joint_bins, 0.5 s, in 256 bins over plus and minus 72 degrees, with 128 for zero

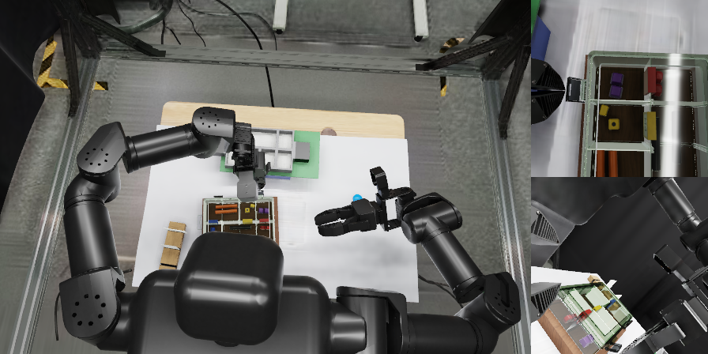R joints -5 -69 28 -103 -63 26 82, 260 -195 142, -27 96 -8, 68 13 -72, 39. L joints -84 23 -102 -85 -8 -23 -66, 393 -23 59, -12 -18 -98, -9 98 -17, 0. Camera 11 -47 1252, 32 0 -95, 5 -100 1

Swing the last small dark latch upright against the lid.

128 128 128 128 128 128 128 108 127 132 129 116 129 136 126 0
